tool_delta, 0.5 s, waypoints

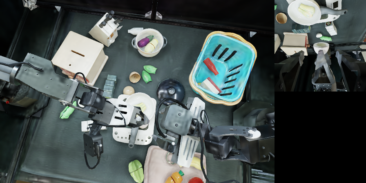R 59 476 38, -65 72 23, -33 0 -94, 58. L 8 505 53, 67 71 -23, 68 -70 -22, 37. Camera 714, 0 96 26, 100 0 0

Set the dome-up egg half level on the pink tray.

R498501500500500500499 L501509500498500500489
